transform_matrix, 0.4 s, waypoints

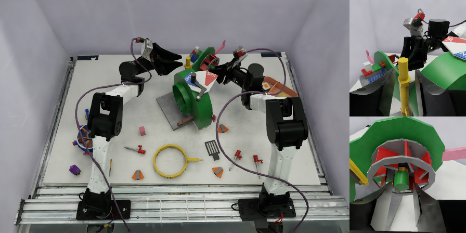R 543 -141 166, 71 70 0, 69 -70 -18, 33. L 508 15 265, 9 -94 33, -99 -10 -1, 31. Camera -165 18 971, 51 2 -86, -1 -100 -2
right matrix: 0.128 0.691 0.712 0.543 -0.127 -0.700 0.703 -0.141 0.984 -0.180 -0.002 0.166; gripper: 0.033
left matrix: -0.040 -0.995 0.095 0.508 0.331 -0.103 -0.938 0.015 0.943 -0.006 0.333 0.265; gripper: 0.031

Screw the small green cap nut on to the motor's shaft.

right matrix: 0.136 0.691 0.710 0.542 -0.138 -0.697 0.704 -0.141 0.981 -0.194 0.000 0.165; gripper: 0.000
left matrix: -0.031 -0.996 0.089 0.508 0.332 -0.094 -0.939 0.015 0.943 0.001 0.333 0.264; gripper: 0.032
